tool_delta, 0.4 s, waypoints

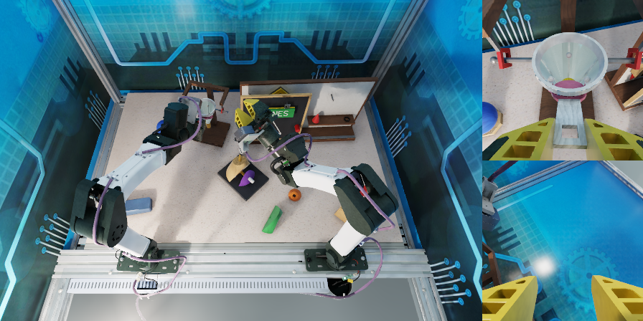R 1 607 524, -65 -41 64, 52 -85 -1, 41. L -161 751 588, 23 55 80, 96 0 -28, 21. Camera 961, -1 87 50, 100 1 0

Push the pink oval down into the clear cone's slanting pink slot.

R500500500500500500501 L505500512500499500494
